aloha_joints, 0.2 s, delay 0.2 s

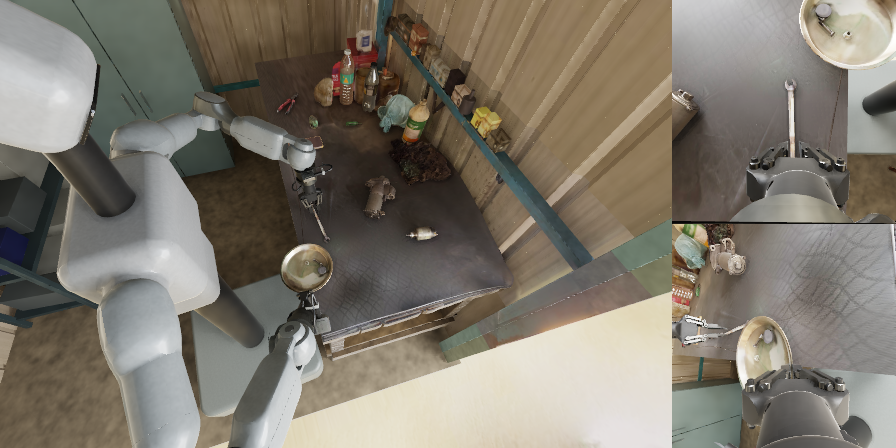R joints 5 8 -81 124 126 -12 8, 317 -115 41, 28 65 -71, -2 -73 -68, 5. L joints 5 -35 44 -99 -1 37 63, 436 189 27, 7 -25 -97, -100 0 -7, 20. Camera 274 -469 995, 19 51 -84, 94 -35 0
[0.079, -0.611, 0.776, -1.733, -0.016, 0.641, 1.104, 0.23, 0.087, 0.142, -1.419, 2.162, 2.191, -0.209, 0.144, 0.06]

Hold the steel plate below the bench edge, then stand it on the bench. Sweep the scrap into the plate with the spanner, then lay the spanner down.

[0.042, -0.582, 0.762, -1.763, -0.024, 0.652, 1.148, 0.24, 0.147, 0.164, -1.371, 1.987, 2.265, -0.396, 0.084, 0.00]
